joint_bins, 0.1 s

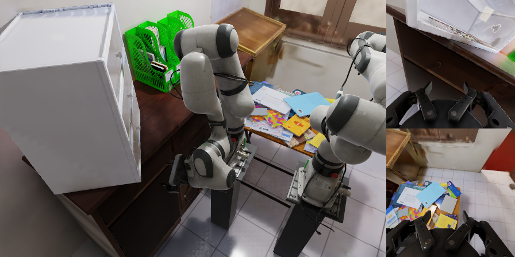R joints -1 -63 -10 -164 -6 127 -5, 349 -270 384, 46 3 -89, 1 -100 -3, 89. L joints 132 18 52 -153 -83 103 138, -348 391 107, 0 88 -47, 90 21 39, 89. Camera -854 -80 1047, 61 37 -70, 48 -87 -4

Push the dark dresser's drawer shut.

done
